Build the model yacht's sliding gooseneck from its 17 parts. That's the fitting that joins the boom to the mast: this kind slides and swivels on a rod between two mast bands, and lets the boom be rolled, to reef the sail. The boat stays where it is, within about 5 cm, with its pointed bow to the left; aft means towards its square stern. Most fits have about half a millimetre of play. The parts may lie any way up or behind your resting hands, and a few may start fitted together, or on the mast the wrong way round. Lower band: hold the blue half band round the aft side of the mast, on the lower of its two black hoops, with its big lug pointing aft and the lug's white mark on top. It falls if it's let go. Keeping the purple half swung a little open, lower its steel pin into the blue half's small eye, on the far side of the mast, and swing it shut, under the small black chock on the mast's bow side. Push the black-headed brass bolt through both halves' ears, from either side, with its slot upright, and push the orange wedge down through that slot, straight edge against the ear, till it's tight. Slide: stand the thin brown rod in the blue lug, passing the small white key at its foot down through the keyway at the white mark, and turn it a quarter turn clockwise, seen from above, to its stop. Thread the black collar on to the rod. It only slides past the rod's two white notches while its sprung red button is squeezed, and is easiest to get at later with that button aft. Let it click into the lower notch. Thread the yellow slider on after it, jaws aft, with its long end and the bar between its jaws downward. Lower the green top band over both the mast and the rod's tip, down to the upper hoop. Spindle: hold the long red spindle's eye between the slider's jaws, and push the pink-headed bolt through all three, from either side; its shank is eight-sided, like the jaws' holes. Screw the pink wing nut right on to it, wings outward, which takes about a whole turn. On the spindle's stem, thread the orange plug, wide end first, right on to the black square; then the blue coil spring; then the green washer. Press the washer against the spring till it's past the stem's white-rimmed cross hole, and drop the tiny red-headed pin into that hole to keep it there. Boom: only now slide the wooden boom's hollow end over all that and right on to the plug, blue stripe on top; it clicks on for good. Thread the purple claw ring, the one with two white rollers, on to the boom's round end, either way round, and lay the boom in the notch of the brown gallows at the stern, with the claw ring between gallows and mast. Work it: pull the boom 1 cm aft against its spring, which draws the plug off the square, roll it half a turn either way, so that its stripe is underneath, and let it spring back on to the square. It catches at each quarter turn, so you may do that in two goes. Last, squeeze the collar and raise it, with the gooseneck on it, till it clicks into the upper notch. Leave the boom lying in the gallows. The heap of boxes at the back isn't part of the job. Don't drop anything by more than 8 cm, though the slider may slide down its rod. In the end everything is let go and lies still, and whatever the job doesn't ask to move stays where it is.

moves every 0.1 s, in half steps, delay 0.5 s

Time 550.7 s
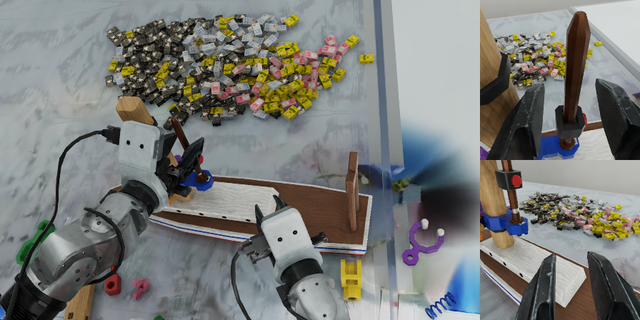C554 R477649336464507593593500536022e506617263 L456630354540526588591502458037e404620280

hold
L498504498496496502500
L498508496490492503500
L499510494487490506500
L501508494486490504500
L500506496490492503500
L500508496492494503500
L502506496492494501500
L502508496492494501500
L502508496492494501500
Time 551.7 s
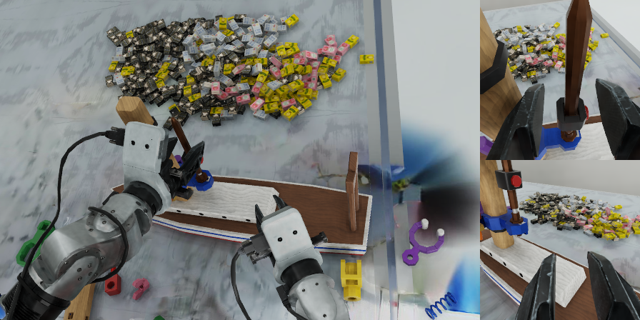C554 R477649336464507593593500536022e506617263 L455632353534532588593504462037e406621281

L500506498496496500500
L502506498
L502508498
L502512498
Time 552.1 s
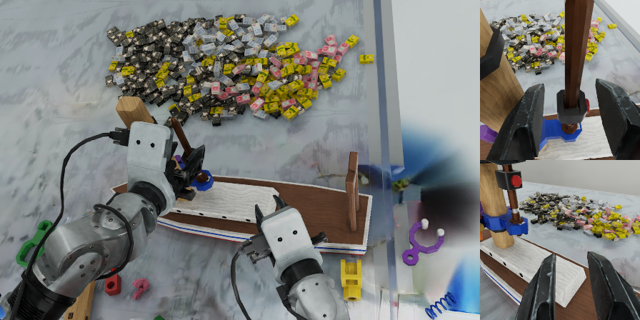C554 R477649336464507593593500536022e506617263 L455634353529537588594505466037e408621281

L504514498
L504510498
L504510498
L504512498
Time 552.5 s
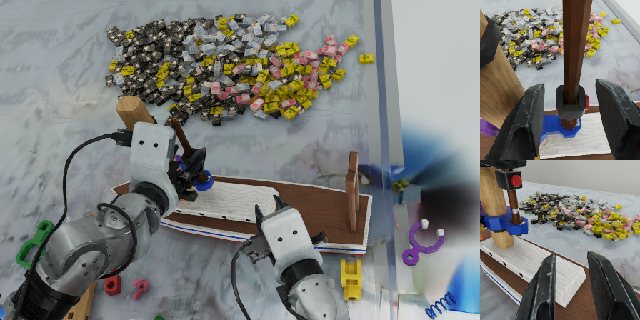C554 R477649336464507593593500536022e506617263 L454635353527540588595506468037e409621281

L504514498
L504514498
L504510496
L502506496
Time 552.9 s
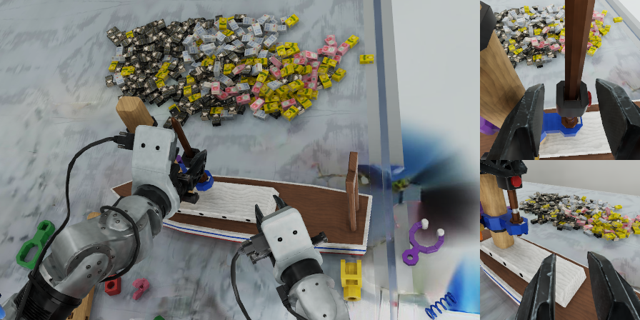C554 R477649336464507593593500536022e506617263 L454637353527540588595505469037e409621281

L502502496
L504502498
L504502498
hold
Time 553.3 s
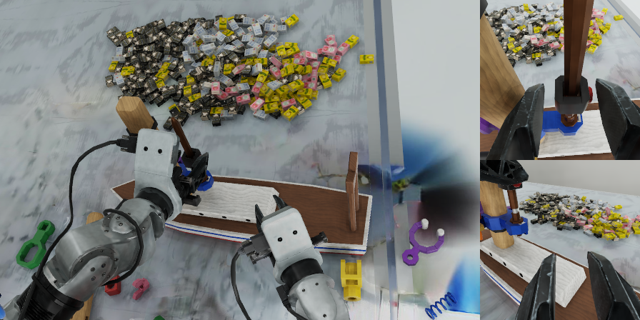C554 R477649336464507593593500536022e506617263 L454639353527540588595505469037e409621280

hold
hold
hold
hold
hold
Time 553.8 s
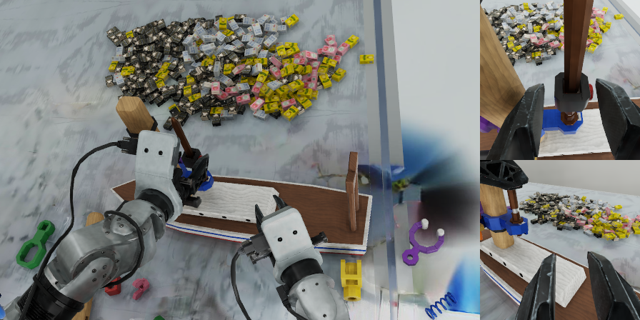C554 R477649336464507593593500536022e506617263 L454639352527540588595505469037e409622280

hold
L500500500500500498462
L500500500500500500462
L500500500500500500476
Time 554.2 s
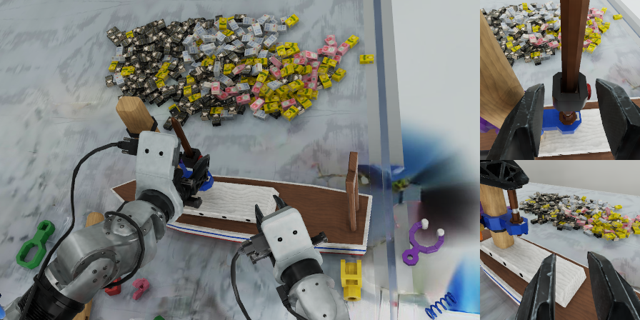C554 R477649336464507593593500536022e506617263 L455639352527540588595505469037e409622280

L498500500500500500477
L500500500500500500477
L500500500500500500477
L498498500
hold
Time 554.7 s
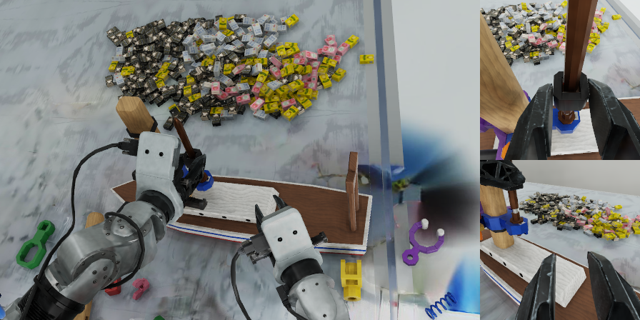C554 R477649336464507593593500536022e506617263 L455639352527540588595504468024e409622280

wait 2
L500500500
L500504502500500502490
L500508502
L498512502
L500510502
L500510500
L500512500
L500512500
L500514500
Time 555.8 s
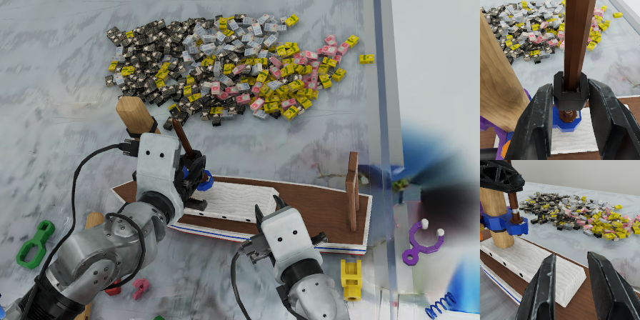C554 R477649336464507593593500536022e506617263 L455640352527540588595505469024e409622280

L500512500
L500512500
L500512500
L500514500
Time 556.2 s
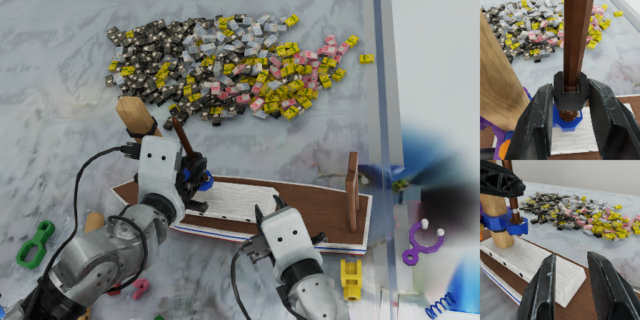C554 R477649336464507593593500536022e506617263 L455642352527540588595505469024e409622279

L500512500
L500512500
L498512500
L498514500
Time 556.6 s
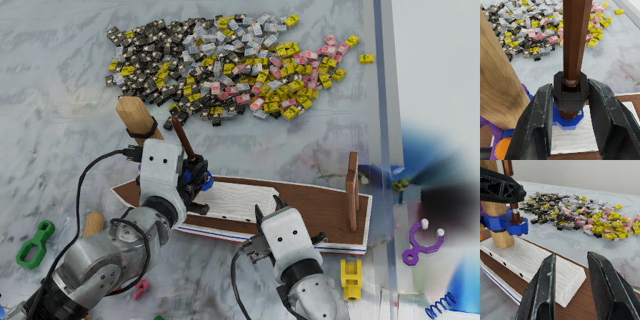C554 R477649336464507593593500536022e506617263 L454644352527540588595505469024e409622279

L500512498
L500514498
L500514498
L500514500
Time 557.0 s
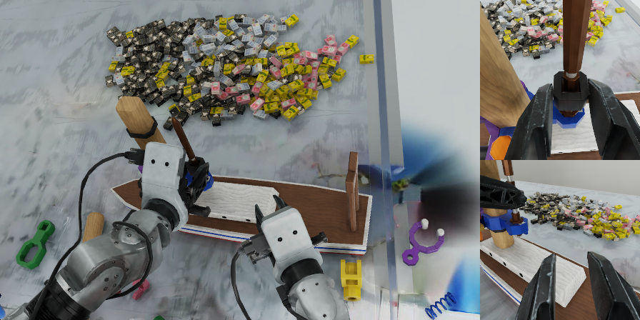C554 R477649336464507593593500536022e506617263 L454645352527540588595505469024e410622279

L500514500
L500508500
L498508498
L498504498
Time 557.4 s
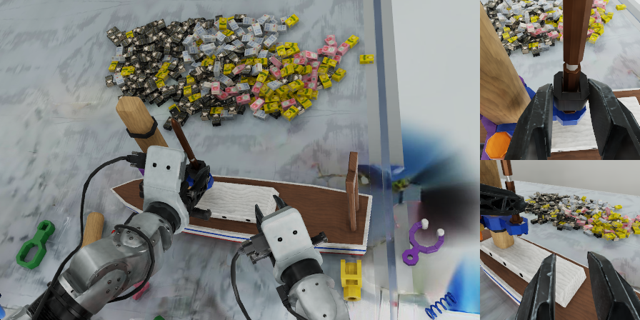C554 R477649336464507593593500536022e506617263 L454647352527540588595505469024e410622278

L500504498
hold
hold
hold
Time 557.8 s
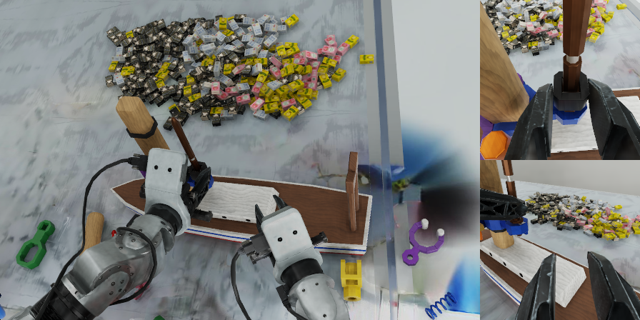C554 R477649336464507593593500536022e506617263 L454648352527539588595505469024e410623278

hold
hold
hold
L500504500
L498506500
L500504500
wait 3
L500500500498500500514
L500500500498500500514
